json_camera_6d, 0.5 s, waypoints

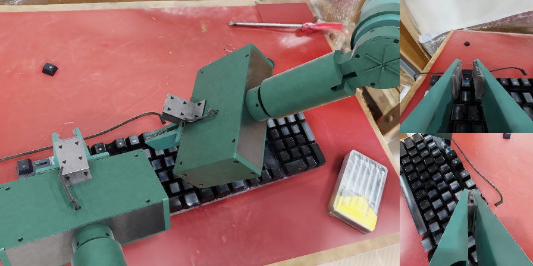R -56 10 510, -71 24 66, 18 -84 51, 0. L -163 13 468, -40 -51 76, 92 -23 33, 17. Camera 509, 19 -47 -86
{"right": {"position": [-0.056, 0.010, 0.510], "rotation": [-0.681, -0.479, -0.554, 0.181, -0.843, 0.506], "gripper": 0.000}, "left": {"position": [-0.163, 0.013, 0.468], "rotation": [-0.010, -0.827, -0.562, 0.916, -0.232, 0.326], "gripper": 0.017}}

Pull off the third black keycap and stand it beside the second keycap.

{"right": {"position": [-0.056, 0.010, 0.511], "rotation": [-0.681, -0.479, -0.554, 0.181, -0.843, 0.506], "gripper": 0.000}, "left": {"position": [-0.178, -0.035, 0.478], "rotation": [-0.150, -0.940, -0.307, 0.903, -0.257, 0.343], "gripper": 0.004}}
